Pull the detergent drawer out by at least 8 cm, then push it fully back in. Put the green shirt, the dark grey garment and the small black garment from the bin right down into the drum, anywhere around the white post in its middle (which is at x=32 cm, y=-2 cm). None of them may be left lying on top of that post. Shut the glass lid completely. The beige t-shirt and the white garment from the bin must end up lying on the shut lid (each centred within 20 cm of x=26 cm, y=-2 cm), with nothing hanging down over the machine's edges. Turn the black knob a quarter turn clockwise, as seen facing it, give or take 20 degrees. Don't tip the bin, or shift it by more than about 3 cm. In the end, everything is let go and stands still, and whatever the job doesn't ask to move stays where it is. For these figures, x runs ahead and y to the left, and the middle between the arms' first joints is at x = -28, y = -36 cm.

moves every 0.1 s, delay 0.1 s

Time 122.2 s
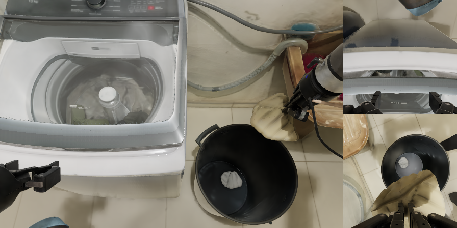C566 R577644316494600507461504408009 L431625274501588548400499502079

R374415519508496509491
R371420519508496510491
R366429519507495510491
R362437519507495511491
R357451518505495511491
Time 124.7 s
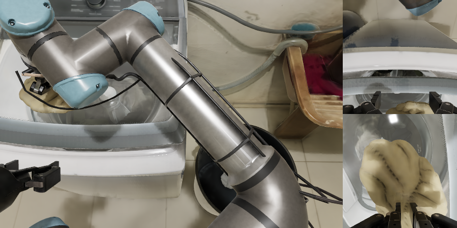C566 R421638333468593519469509405023 L431625274501588548400499502079

R498506500
R499504500
R499503500
hold
hold
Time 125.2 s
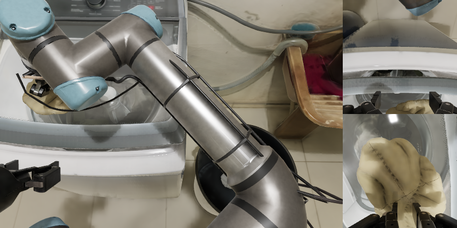C566 R420639333468593519469509405027 L431625274501588548400499502079

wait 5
R501490500
R502481499
R506462497
R509446495
R525429492
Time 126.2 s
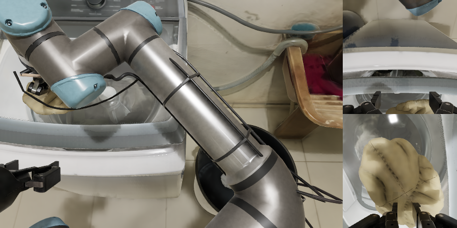C566 R421636333468593519469509405027 L431625274501588548400499502079

R539416489
R564422488498500497500
R584428487497499495500
R601452489495499492500
R613474491493499490500
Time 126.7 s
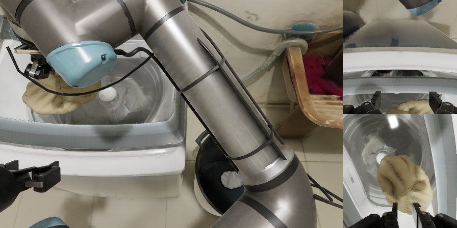C566 R434615330470594518470508405027 L431625274501588548400499502079

R618500493492499489500
R620518495492499489500
R618533495492499489527
R616544495492499490527
R613553496493499490527
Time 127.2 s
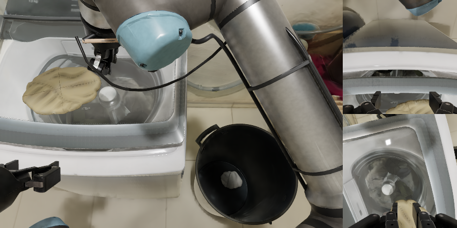C566 R469615328481598510472504404027 L431625274501588548400499502079

R611559495494500491527
R607565495494500491513
R604570495495501492500
R599576495495501493500
R595580494495502493500
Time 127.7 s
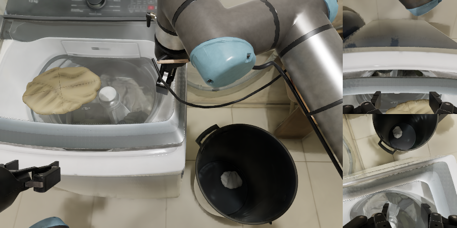C566 R501633327490600503472500404054 L431625274501588548400499502079

R589587494496502494500
R583592493496503494500
R575598493496503494500
R569603493496504494500
R562607493496504495500
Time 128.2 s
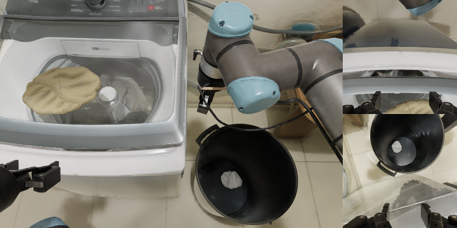C566 R527660326497600498470497405054 L431625274501588548400499502079

R557610492497504495500
R551612492497504496500
R547615491497505496500
R544616491497505496500
R542617490498505496500
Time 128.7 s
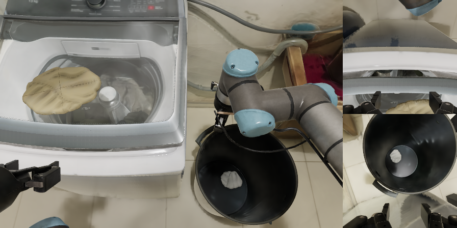C566 R544693324502600494465495406054 L431625274501588548400499502079

R540617489498506496500
R538618488498506497500
R536618488499506497500
R535618487499506497500
R535618487499506497500
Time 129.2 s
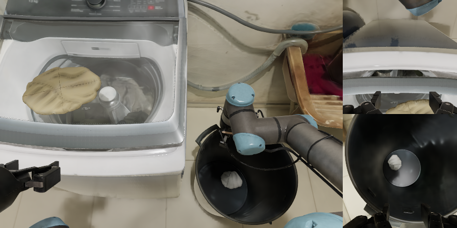C566 R556729321505600492460495409054 L431625274501588548400499502079

R534619486499506497500
R534619486500506497500
R533619485500506497500
R532619486501506497500
R532619486501506497500
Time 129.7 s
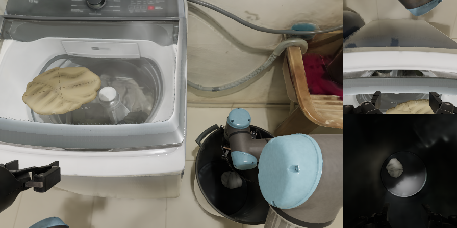C566 R566765318508599491454496411054 L431625274501588548400499502079

R531620486501506497500
R531620487502506497500
R530620489502506497500
R530621490502506497500
R528619492502505497500
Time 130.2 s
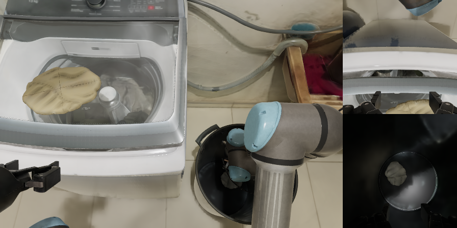C566 R575802314511599492449498414054 L431625274501588548400499502079

R527617494502505496500
R524603496502504496500
R520589497502503496500
R514562498502502498500
R509539499
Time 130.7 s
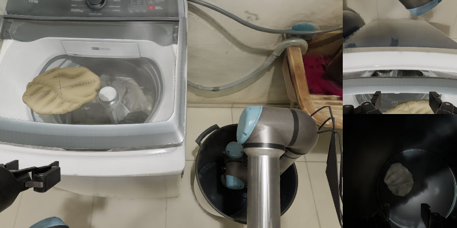C566 R582834312514599493445502417054 L431625274501588548400499502079

R506521500
R503510500
R502504501
R501501501
hold
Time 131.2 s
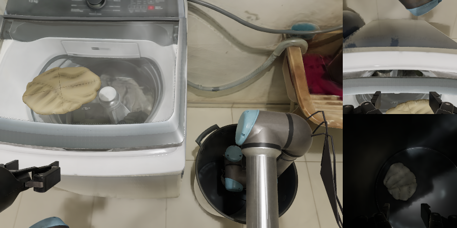C566 R584842312515599494444503417054 L431625274501588548400499502079

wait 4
R502512496500499496500
R503526491500497493500
R508549486499495489500
R512568482499493487500
R519580487497495489500
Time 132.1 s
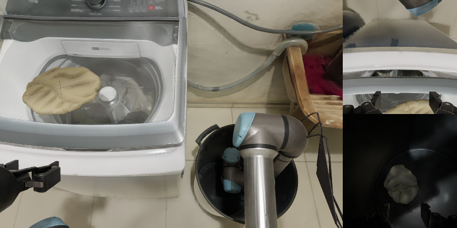C566 R585847311519598494446506416054 L431625274501588548400499502079

R524587492495497492500
R525580500494500497500
R525572505493503501500
R519558505495503502500
R512546503497502502500
